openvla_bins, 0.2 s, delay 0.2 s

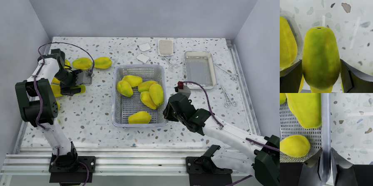R 125 88 941, -26 -23 94, 94 15 30, 14. L -342 -23 1031, 27 38 88, 3 91 -40, 65. Camera 962, 0 -49 -87

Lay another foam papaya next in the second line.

128 128 128 128 128 128 0 128 130 132 128 128 129 106
